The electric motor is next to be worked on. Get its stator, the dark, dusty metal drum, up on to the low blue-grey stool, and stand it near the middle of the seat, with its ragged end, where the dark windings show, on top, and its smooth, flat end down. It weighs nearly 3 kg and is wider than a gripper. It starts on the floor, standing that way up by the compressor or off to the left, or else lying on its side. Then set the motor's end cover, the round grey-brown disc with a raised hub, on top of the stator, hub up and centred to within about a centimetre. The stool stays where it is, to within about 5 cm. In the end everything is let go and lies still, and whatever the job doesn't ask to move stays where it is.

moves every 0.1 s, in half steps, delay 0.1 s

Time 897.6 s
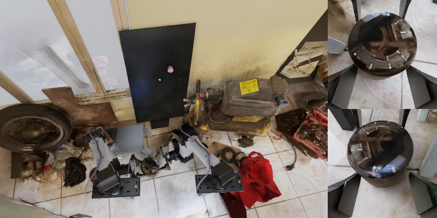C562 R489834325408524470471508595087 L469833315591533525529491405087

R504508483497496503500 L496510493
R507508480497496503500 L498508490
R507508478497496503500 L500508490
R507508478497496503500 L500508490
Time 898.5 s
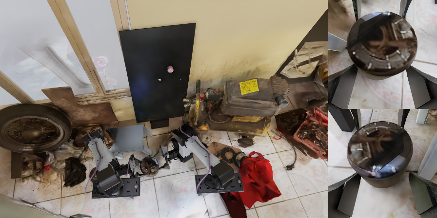C562 R488834326408522469470507595087 L468834316591533526531490405087

R509508479 L500504492
R510508481493498498500 L500504492
R510508481493500498500 L500502492
R510508481493500498500 L500502492
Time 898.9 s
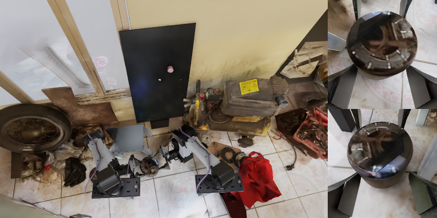C562 R488833325407522469470506595087 L468834315591533526531490406087

R510508481493500498500 L500502492
R510508481491500496500 L501502494
R508506484491500496500 L501502494
R507506486491500496500 L501500496
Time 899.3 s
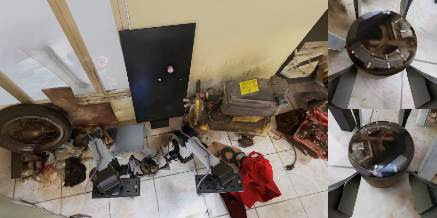C562 R489834325407521469470505595087 L468834315590534526531489406087

R507504488493500496500 L501500496
R505504488493500496500
R506504490495498497500
R502502493
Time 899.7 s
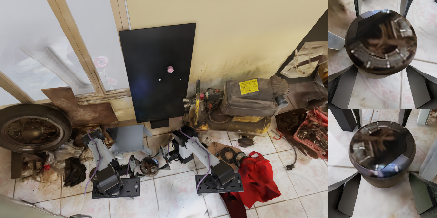C562 R489834324407522469470507595087 L468834315590534526531489406087

R503502495
hold
hold
hold
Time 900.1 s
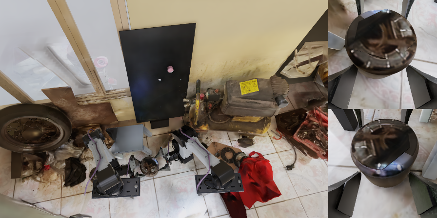C562 R489835323408522468470509595087 L468834315590534526531489406087

R499496502
R497496505
R497496505
R497496505
